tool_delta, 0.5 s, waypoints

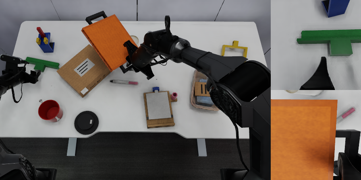R -20 670 374, -36 92 17, 58 36 -73, 11. L -462 803 430, 16 71 69, 97 1 -23, 61. Camera 857, -1 92 39, 100 1 0

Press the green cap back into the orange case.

R500500500500500500489 L496502524500499498501
